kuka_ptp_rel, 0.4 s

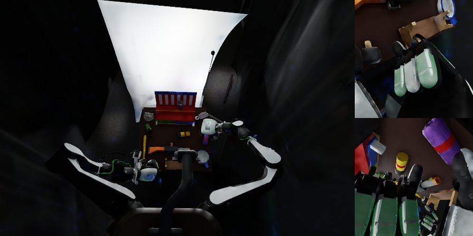R joints -30 -52 80 -84 52 -9, 436 -218 71, -43 19 -89, -36 -93 -2, 49, tips 45 108 70, 47 35 76, 21 76 6, 35 74 -11, 48 72 -25. L joints 71 -36 27 41 -39 128, 261 132 68, 54 5 -84, -22 -95 -20, 50, tips 30 -108 74, 31 -32 78, 20 -73 13, 36 -71 1, 49 -73 -16. Camera -101 -20 1123, 54 0 -84, 0 -100 1

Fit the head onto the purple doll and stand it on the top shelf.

R: PTP_REL {A1 1.16, A2 -3.73, A3 5.49, A4 -4.31, A5 5.32, A6 3.14}
R: GRIP(46.2)
L: PTP_REL {A1 1.06, A2 0.55, A3 -0.80, A4 -0.77, A5 0.11, A6 0.58}
L: GRIP(56.5)
